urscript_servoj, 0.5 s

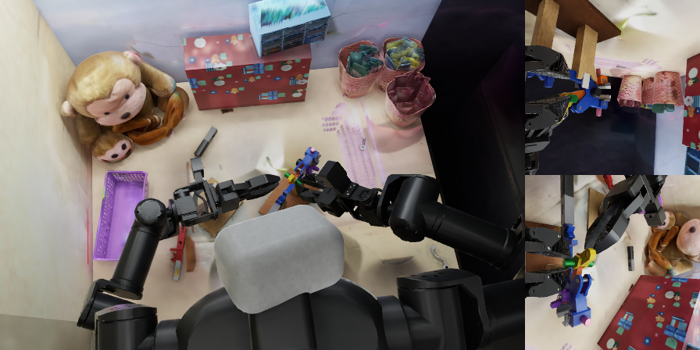R joints -20 -68 46 -136 -61 37 -14, 384 -108 170, 53 52 -67, 73 -69 4, 14. L joints -15 25 -24 -79 108 57 -4, 405 -42 150, 25 -96 -16, 10 -13 99, 26. Camera 6 15 1266, 35 -2 -93, -10 -99 -2
servoj([-0.3430, -1.1833, 0.7980, -2.3683, -1.0668, 0.6432, -0.2389]) # right
rq_move(217) # right
servoj([-0.2586, 0.4318, -0.4174, -1.3752, 1.8894, 1.0027, -0.0696]) # left
rq_move(184) # left

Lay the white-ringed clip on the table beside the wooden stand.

servoj([-0.3430, -1.1833, 0.7970, -2.3683, -1.0663, 0.6418, -0.2389]) # right
rq_move(175) # right
rq_move(182) # left
